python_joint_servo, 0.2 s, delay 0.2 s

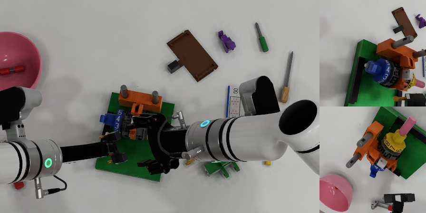R joints 81 67 -1 112 20 -12 35, 302 23 205, 20 62 -76, -89 -21 -41, 58. L joints -90 -76 43 -102 78 36 -68, 314 80 138, 21 -57 -79, -5 -81 58, 8. Camera 102 9 1035, 30 -3 -95, -9 -100 0
right.servo_j([1.419, 1.170, -0.011, 1.961, 0.353, -0.211, 0.619])
right.gripper.move(0.058)
left.servo_j([-1.571, -1.327, 0.753, -1.774, 1.365, 0.620, -1.192])
left.gripper.move(0.008)

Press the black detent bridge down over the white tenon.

left.servo_j([-1.579, -1.321, 0.741, -1.765, 1.401, 0.635, -1.210])
left.gripper.move(0.000)
